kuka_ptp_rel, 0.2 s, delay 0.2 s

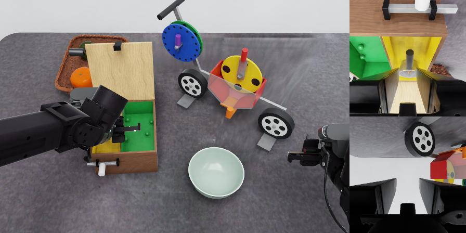R joints -7 34 21 -12 -4 -2, 275 -322 172, 90 -1 -44, 1 100 0, 35. L joints -33 84 53 -25 -23 -32, 333 158 119, 62 3 -79, -7 100 -2, 25. Camera -138 0 753, 63 -1 -78, 0 -100 1

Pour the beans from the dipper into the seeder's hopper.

R: PTP_REL {A1 -0.24, A2 0.10, A3 -0.04, A4 0.13, A5 -0.21, A6 -0.09}
R: GRIP(36.6)
L: GRIP(24.7)
